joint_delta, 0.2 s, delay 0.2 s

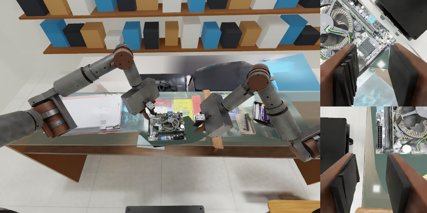R joints -61 70 72 -113 57 109 -35, 483 -145 126, -1 46 -89, 100 3 1, 25. L joints -142 -89 145 -81 -62 98 58, 548 59 135, -23 -25 -94, -72 69 0, 25. Torso joints 534. Base. Head 0 51. Camera 155 -1 683, 62 2 -78, -1 -100 -3

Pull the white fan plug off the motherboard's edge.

L500500500500500500500499 B519502500 E500500
